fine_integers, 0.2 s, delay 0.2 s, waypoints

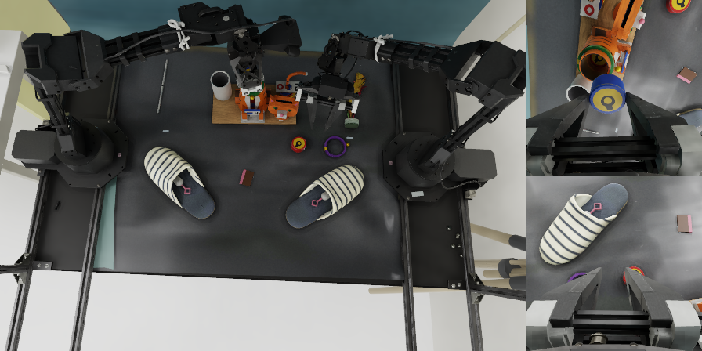R 61 -163 138, -72 12 -68, 18 98 -2, 27. L 153 22 216, 7 -6 -100, -97 -25 -6, 41. Camera -269 -23 943, 23 0 -97, 4 -100 1
6057,-16276,13786,-2240,-23121,-670,2661,15265,2171,21631,24738,-19252,1520,4108

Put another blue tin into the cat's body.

6739,-18074,11541,298,-26013,-214,2500,17814,1548,18892,25326,-18596,-236,2862
